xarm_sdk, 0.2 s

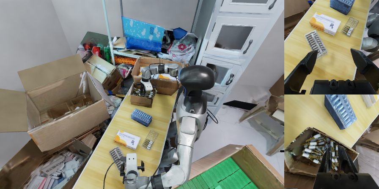R 308 -184 133, 3 33 -94, 78 58 23, 14. L 214 285 115, 24 -68 -69, -94 -35 2, 82. Camera 92 515 920, 21 -65 -74, -95 -31 0
right.set_servo_cartesian([308.2, -183.7, 132.7, 166.5, -13.7, 129.7])
right.set_gripper_position(140)
left.set_servo_cartesian([214.0, 285.3, 114.6, 178.3, -46.2, -68.1])
left.set_gripper_position(845)

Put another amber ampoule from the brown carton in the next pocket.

right.set_servo_cartesian([311.1, -187.2, 136.0, 166.1, -13.2, 128.9])
right.set_gripper_position(149)
left.set_servo_cartesian([213.9, 285.3, 114.4, 178.3, -46.2, -68.0])
left.set_gripper_position(850)
